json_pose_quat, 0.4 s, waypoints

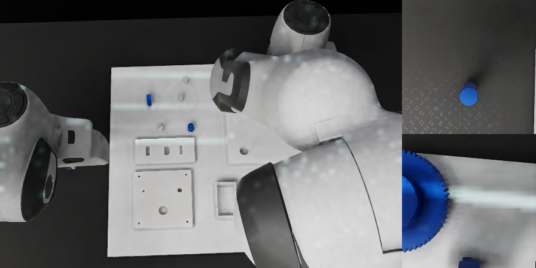R 560 -204 30, 0 0 -100, 7 -100 0, 11. L 416 218 98, 0 0 -100, 0 -100 0, 35. Camera 147 -23 1006, 32 -2 -95, -6 -100 0
{"right": {"position": [0.560, -0.204, 0.030], "rotation": [0.001, 0.999, 0.037, -0.001], "gripper": 0.011}, "left": {"position": [0.416, 0.218, 0.098], "rotation": [0.002, -1.000, -0.001, -0.002], "gripper": 0.035}}

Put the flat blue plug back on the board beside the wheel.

{"right": {"position": [0.558, -0.204, 0.031], "rotation": [0.000, 0.999, 0.037, -0.002], "gripper": 0.004}, "left": {"position": [0.418, 0.218, 0.096], "rotation": [0.004, -1.000, -0.002, 0.001], "gripper": 0.034}}
